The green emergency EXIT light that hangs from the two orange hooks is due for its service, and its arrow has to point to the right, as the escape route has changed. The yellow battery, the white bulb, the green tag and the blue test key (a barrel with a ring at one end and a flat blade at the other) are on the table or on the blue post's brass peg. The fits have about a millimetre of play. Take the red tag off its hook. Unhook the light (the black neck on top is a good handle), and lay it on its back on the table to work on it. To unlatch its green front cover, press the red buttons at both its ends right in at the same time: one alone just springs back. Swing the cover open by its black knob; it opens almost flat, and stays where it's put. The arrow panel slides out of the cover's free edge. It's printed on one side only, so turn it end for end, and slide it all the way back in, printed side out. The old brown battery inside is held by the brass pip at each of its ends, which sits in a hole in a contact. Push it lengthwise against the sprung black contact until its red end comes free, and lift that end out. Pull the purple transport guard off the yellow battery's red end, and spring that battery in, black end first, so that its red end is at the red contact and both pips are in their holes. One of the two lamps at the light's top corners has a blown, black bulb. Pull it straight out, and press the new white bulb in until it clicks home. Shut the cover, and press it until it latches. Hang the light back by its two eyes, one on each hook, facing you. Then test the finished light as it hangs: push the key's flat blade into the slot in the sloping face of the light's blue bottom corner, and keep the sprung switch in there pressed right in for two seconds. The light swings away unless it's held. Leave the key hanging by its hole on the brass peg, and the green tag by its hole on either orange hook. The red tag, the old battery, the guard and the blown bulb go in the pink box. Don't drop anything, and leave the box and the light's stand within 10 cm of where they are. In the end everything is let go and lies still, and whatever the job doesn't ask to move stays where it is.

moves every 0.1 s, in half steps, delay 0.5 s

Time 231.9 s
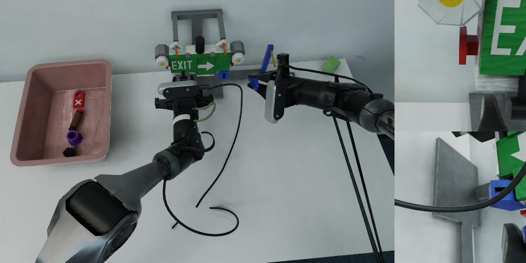C563 R531641357428541556498418558017 L491652366494516599600501506031

hold
hold
hold
hold
hold
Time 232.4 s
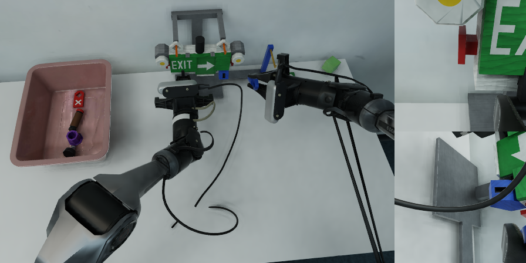C563 R531641357428541556498418558017 L491652366495516599600501505020

hold
hold
R478504496516502502490
R458510494532502501490
R443514490546504503490
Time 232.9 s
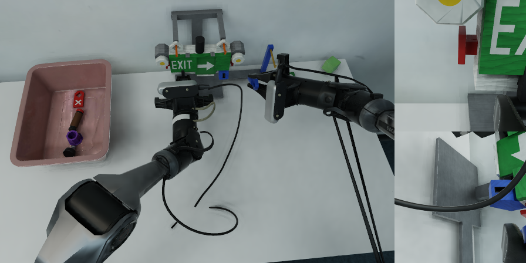C563 R531641357428541556498418558017 L491652366495516599600501505020

R439518492550506503490
R448514495544508502490
R460512500538508502490
R479512508524506500490
R496514516512506499490
R506514517504506500490
R506512517
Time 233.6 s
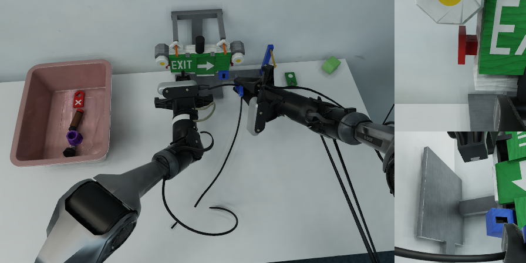C563 R521643356428526564499407537017 L491652366495515599600501505020

R501504512
R495500508
R493500505
R495500508
R493500507
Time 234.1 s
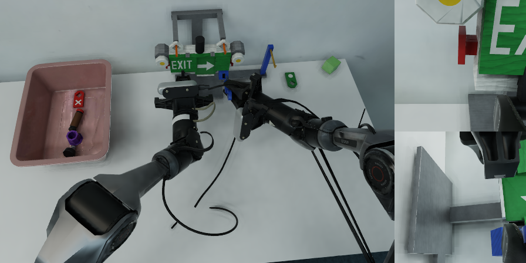C563 R517646357429518568500403525017 L491652366495515599600501505020

R493502507
R497504506498502498490
R500506504
R506506505494502497490
R510506503492502497490
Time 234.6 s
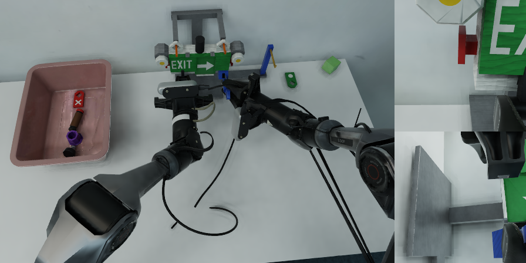C563 R516646358429517569501403524017 L490652366494515599600502505020

R510504505484502498490
R508500505474502497490
R507498507468502495490
R507498507466502495490
R507498507466502495490
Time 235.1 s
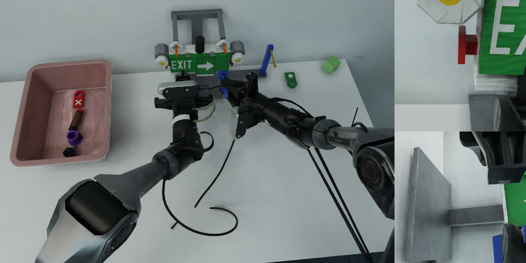C563 R515646358429517569501403525017 L491652366495515599600501505020

R508498505466502495490
R510498505466502495490
R510496505468504495490
R511502507478504496490
R513508511486504495490
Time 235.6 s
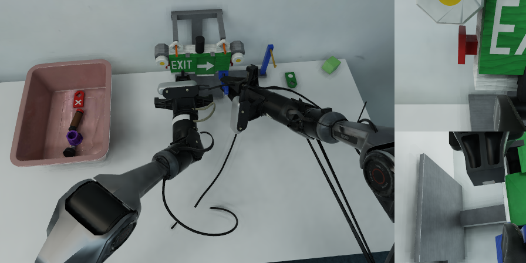C563 R515646359429528565501409541018 L491652366495515599600501505020

R515512514494504495490
R516516518496506496490
R516516518498506496490
R518516520498506496490
R522520522496508496490
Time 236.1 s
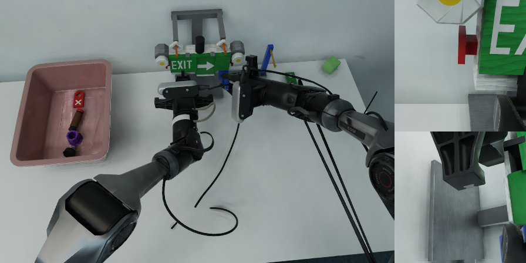C563 R515645360429541558500418557018 L491652366495515599600501505020

R524520522496508496490
R522518518496508496490
R522516516498508496490
R522516516498508496490
R522516516498508496490
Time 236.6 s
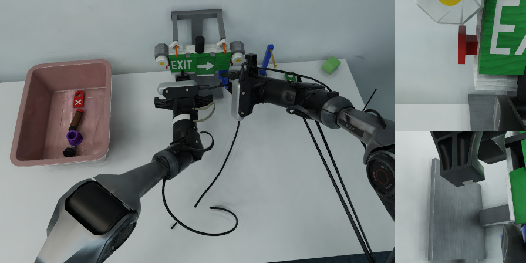C563 R515646362429542557499419558017 L491652366495515599600501505020

R524516517498508496490
R525516515498510496490
R525516515498510496490
R523516514498508496490
R526520519497510494490
R526522519496510496490
R526522519496510496490
R526522519496510496490
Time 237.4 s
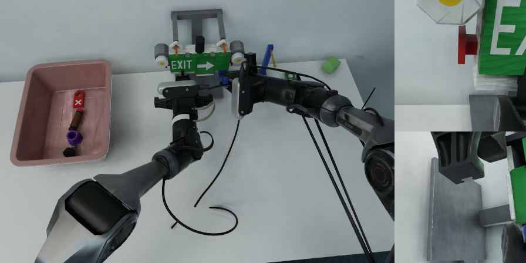C563 R515646362429542556498419558017 L490652366495515599600502505020

R526522517496510496490
R526522517497510494490
R526522517497512494490
R526520517497512494490
R526522517497510494490
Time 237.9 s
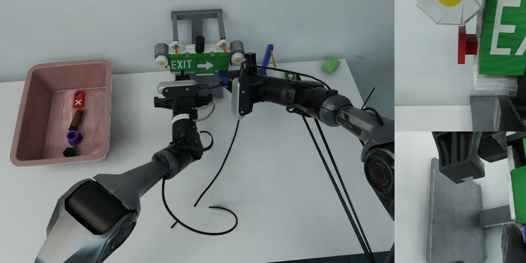C563 R514646363428542556498419558017 L490651366494515599600502505020

R526522517497510494490
R526522517497512494490
R526522517497512494490
R526522517497512494490
R526522517497510494490
R526522517497510494490
R526522517497512494490
R526520517497512494490
R526522517497510494490
R526522517497512494490
R526522517497512494490
R526522517497510494490
R526522517497512494490
R526522517497512494490
R526522517497510494490
R526522517497512494490
R526522517497512494490
R526522517497512494490
R526522517497510494490
R526522517497510494490
R526522517497512494490
R526520517497512494490
R526522517497512494490
R519514508496508496490
R512506501498506498490
R508500497498506498490
R505496490500504498490
R504490484
R500486480
R502484478
R502482476
R501480472
R501478472
R500482480
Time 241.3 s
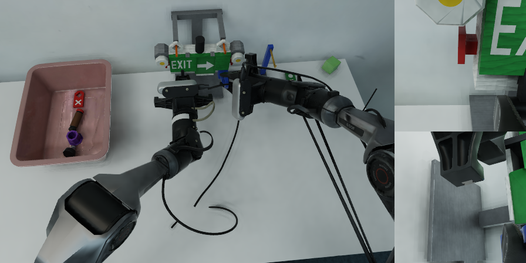C563 R515645361429542556499419558017 L491652366495515599600501505020

R497486488
R499490492
R499490494
R499490494
R499490494
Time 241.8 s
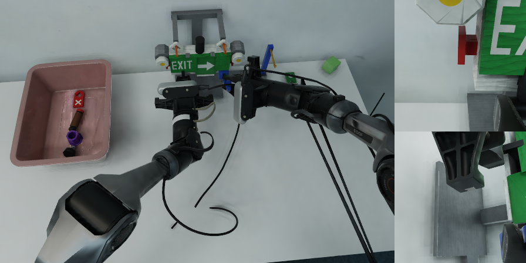C563 R516643358430543557499419559017 L491652366495516599600500505020

R498492496
R498494498
hold
hold
hold
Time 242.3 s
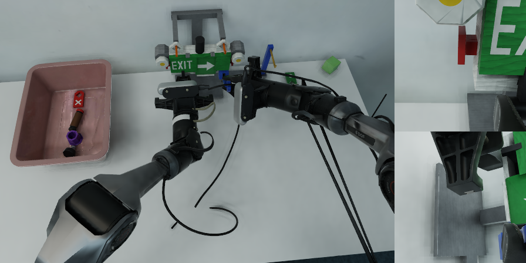C563 R516642357430543558499419559017 L491652366495516599600500505020

hold
R530500501500498502490 L500500500500500500517
R560500502 L500498502500500500517
R572500501500496502490 L500498500500500500514
R580498508496504504490
R581496514491514507490 L504502500
R555496510491512507490 L504502500
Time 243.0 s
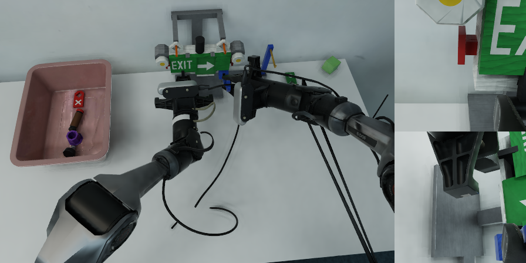C563 R516642357430543558499419558017 L491652366495515599600501505021

R535496512489520511490 L507498473
R521498514484526515490 L512494445
R524500519480536516490 L496478437504506500500
R528502521478542518490 L486462440510508501500
R526504517480538516490 L466444460516516502500
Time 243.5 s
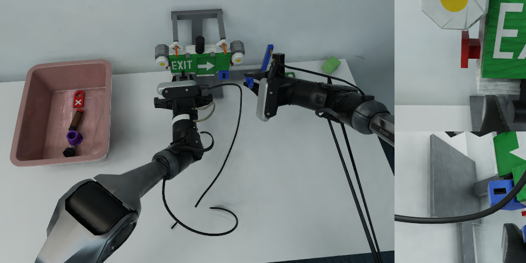C563 R531641359433543561504420560017 L490651366494514599600501506036

R523506512482534514490 L456432478520522502500
R521506510485530513490 L453434489520522502500
R521506508482532514490 L450438481518528502500
R523508508482534516490 L453442465516534502500
R519506508487526513490 L469458467512528501500
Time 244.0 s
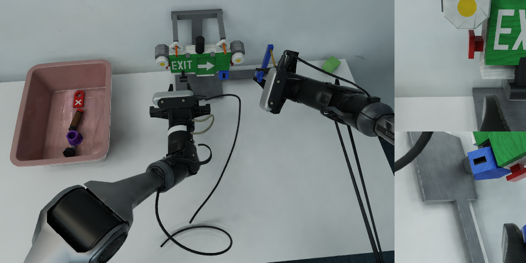C563 R537642362443544569524428565017 L488648356496514599600502503036

R521508506484528515490 L477466453506532499500
R521508506482532516490 L478474438502536498500
R518508506487526513490 L487484444500532498500
R518508504487526513490 L490492441498532496500
R518508504486528515490 L491498429494532495500
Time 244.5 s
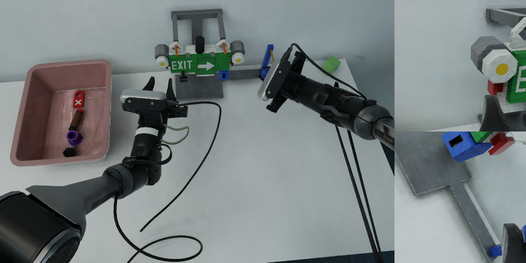C563 R542643364456548576544438565017 L478635351514503599599505486036

R518506504487526513490 L493500433492528495500
R520510504484530515490 L498500458494520497500
R520512504482534518490 L502500482498510498500
R520512506482538520490 L501502494
R519510508482540522490 L500504496
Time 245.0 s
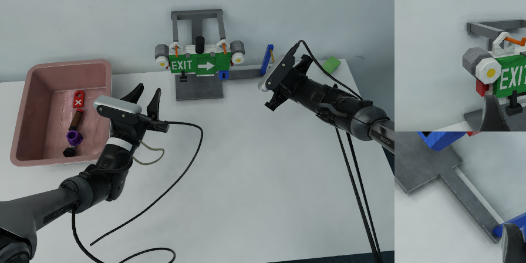C563 R546645365466552578561449561017 L473630340534502594594504466036

R517512508482540522490 L500504496
R515514508481540524490 L500504498
R514520505480538524490 L500504498
R510524503478538524490
R506526499476538524490
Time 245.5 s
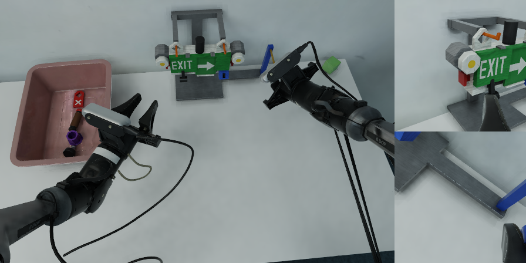C563 R551649364478560577579464550017 L473629334543503590590502457036

R502526496476536524490
R498526496476534522490
R494526497478534522490
R495520510484524515490
R498512518491514509490
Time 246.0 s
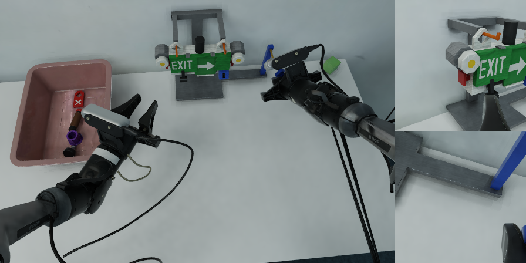C563 R554652364490567573595483528017 L473629334544503590590501456036

R500506524498504504490
R500504524
R503502526
R507502527
R508502523500502498490
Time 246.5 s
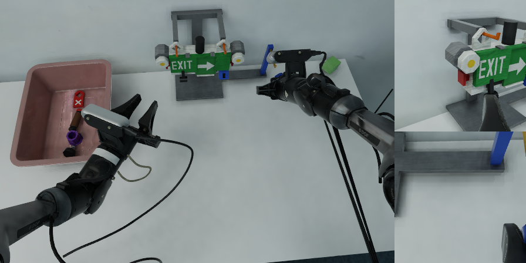C563 R553657362496577564600500507017 L473629334544503590590501456036

R509504515
R507504511
R507504511
R507504511
R507502511
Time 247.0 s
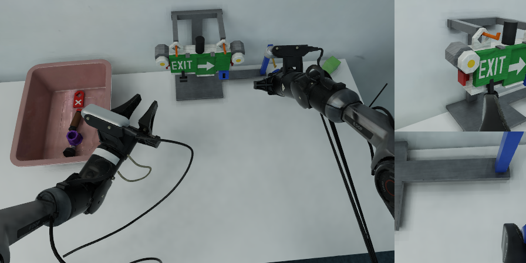C563 R552657365495577564600502506017 L473629334544503590590501456036

R507502507
R506500505
R504500502
hold
hold
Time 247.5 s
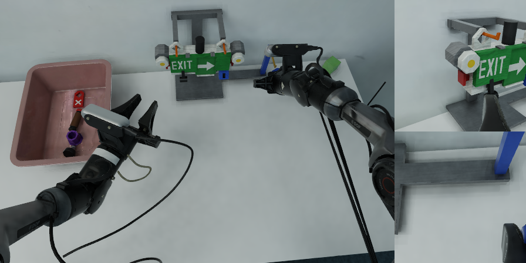C563 R552657366495577563600502505017 L473630334544503590590501456036

hold
hold
R497504508500496502490
R497510514500494502490
R496516518500492504490
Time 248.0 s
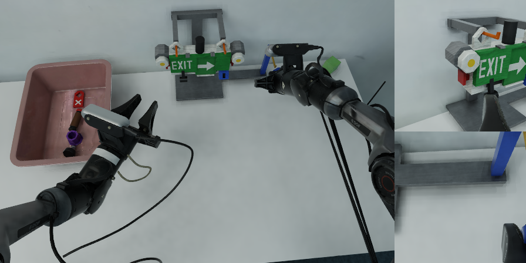C563 R553657367496577563600501505017 L473630334544503590590501456036

R496516520499492506490
R495508514502494504490
R495500510504496504490
R495496506
R495496506
R495498506
R495498508
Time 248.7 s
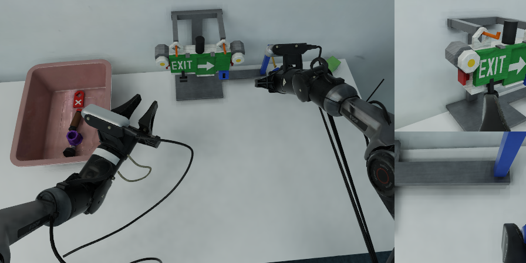C563 R553661369493578562600502509017 L473630334544503590590501456036

R497498508
R497498510
R499498510
R499498510
R499496512
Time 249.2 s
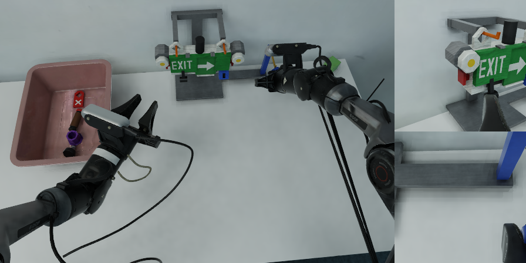C563 R553661370491578562599503510017 L473630334544503590590501456036

R499496512
R499494514
R498490516
R498488518
R498486520
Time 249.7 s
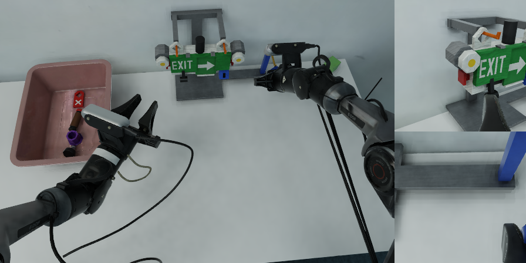C563 R553662371491578562599504510017 L473630334544503590590501456036

R498484520
R496484518
R498484518
R498484518
R498484518
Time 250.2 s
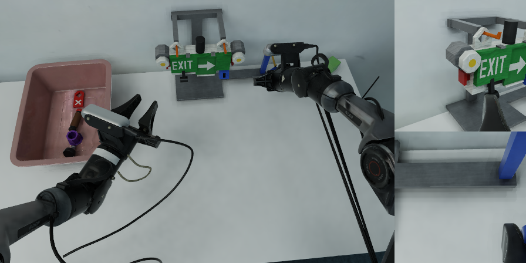C563 R553663372491579561599503510017 L473630334544503590590501456036

R498484518
R498484520
R498484520
R499486514
R499486510
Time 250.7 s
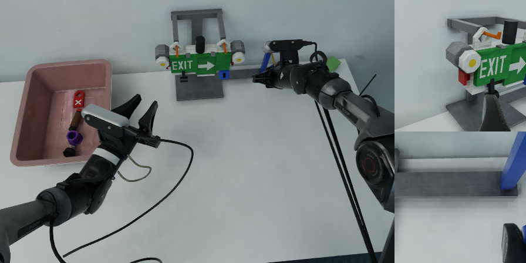C563 R552663375491578562599504510017 L473630334544503590590501456036

R499490506
R500496504
R500496502
R500496502
R500496502
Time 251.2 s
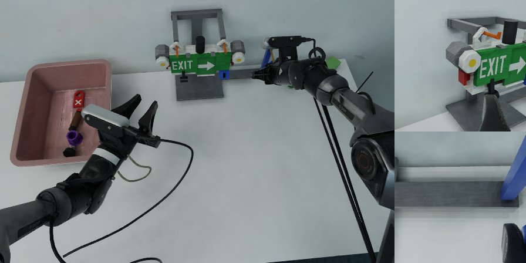C563 R552663377491578562599504510017 L473630334544503590590501456036

R500496502
R500496502
R500496502
R500496502
R500496502
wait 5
R498502496500504496490
R499506494503508494490
R498508484500508496490
R497510472498504496490
R496508461
R496504457
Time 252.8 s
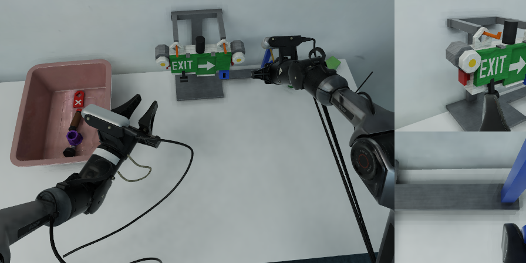C563 R552663378491578563599504510017 L473630334544503590590501456036

R496502455
R496502455
R497502468
R496504481
R495492485
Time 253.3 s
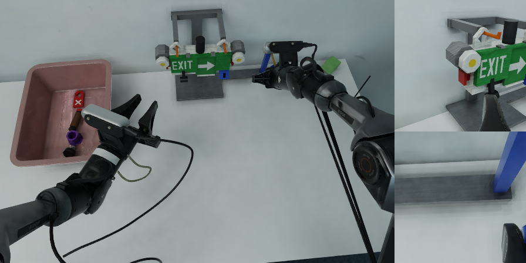C563 R554664374495577564600502505017 L473630334544503590590501456036

R496480483
R496472483
R496470483
R499486488494500497490
R500498496494502497490
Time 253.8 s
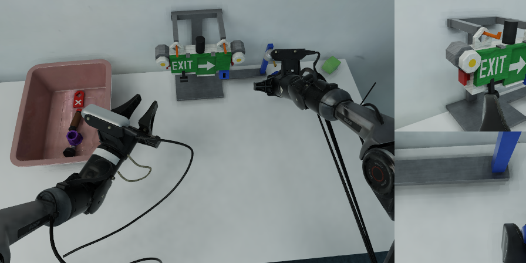C563 R554664369495577564600502505017 L473630334544503590590501456036

R500502504494502497490
R498502502494500497490
R496510496492500497490
R497516492492500497490
R499518492492500497490
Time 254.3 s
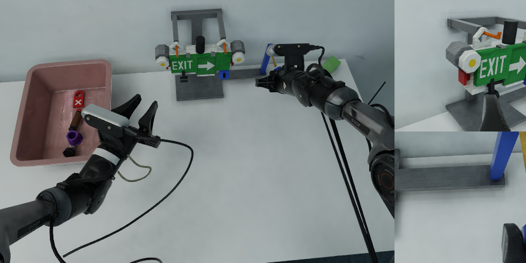C563 R554658368495576565600502505017 L473630334544503590590501456036

R499516492492500497490
R497516492492500497490
R497514494494500497490
R498508496
hold
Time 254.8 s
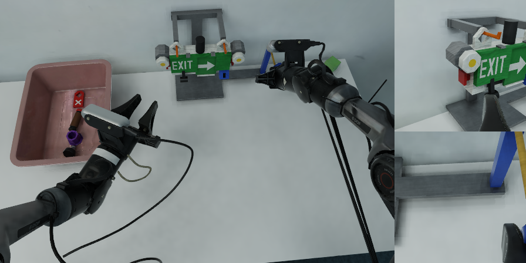C563 R554656370495575566600502505017 L473630334544503590590501456036

hold
hold
R495498506498498500490
R493500511
R495500510
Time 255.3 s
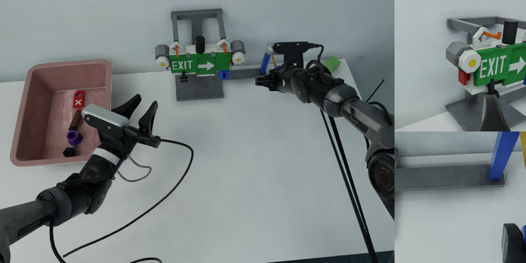C563 R554658369496577564600501505017 L473630334544503590590501456036

R498502504
hold
hold
R498502502
R497502506
R499500508
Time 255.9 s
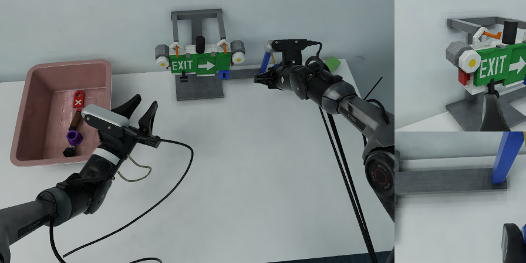C563 R553658370496577563600501506017 L473630334544503590590501456036

R499500506
R499500506
R499500506
R499502508
R499502508
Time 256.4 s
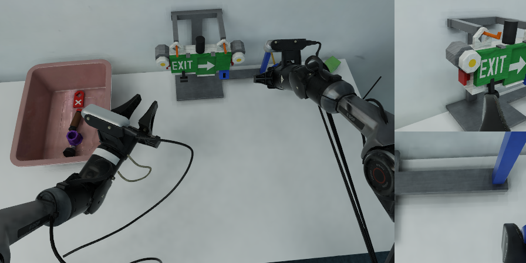C563 R553658371496578563600501506017 L473630334544503590590501456036

R499502508
R499500508
R499500508
R499500508
R499500508
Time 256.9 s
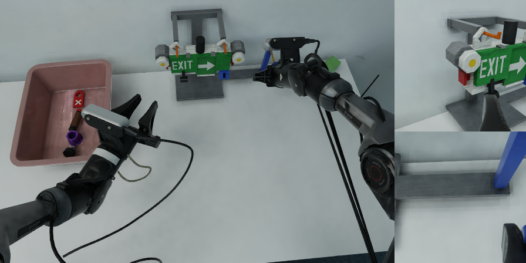C563 R553658372495578563600501506017 L473630334544503590590501456036

R501500508
R501500508
R501500510
R503500512
R503500514
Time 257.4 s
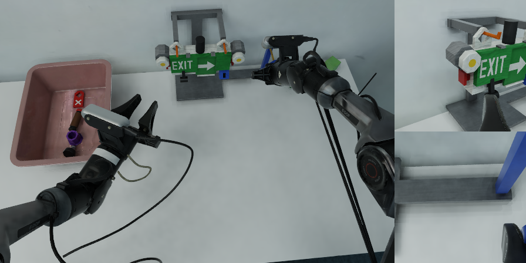C563 R552659374495578563600501506017 L473630334544503590590501456036

R502500516
R504500517
R505500511
R506500505
R506506501
